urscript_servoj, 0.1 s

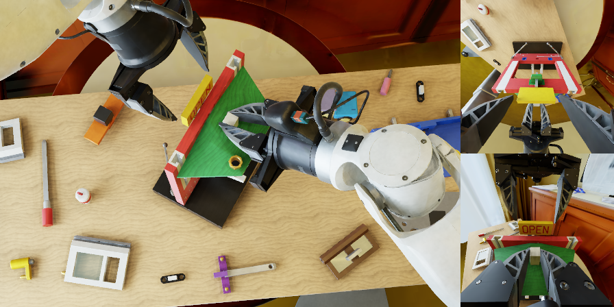R joints -99 -61 70 -109 8 24 30, 383 -26 294, 51 71 -49, 81 -58 0, 16. L joints 16 -65 0 -61 162 5 78, 425 31 333, -29 -41 -86, 81 -58 0, 80. Camera 110 14 1064, 29 -4 -96, -12 -99 0
servoj([-1.7194, -1.0681, 1.2184, -1.8995, 0.1354, 0.4175, 0.5203]) # right
rq_move(204) # right
servoj([0.2867, -1.1344, -0.0033, -1.0718, 2.8240, 0.0868, 1.3616]) # left
rq_move(0) # left

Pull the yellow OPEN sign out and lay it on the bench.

rq_move(255) # right
servoj([0.2848, -1.1401, 0.0170, -1.0692, 2.8221, 0.0914, 1.3462]) # left
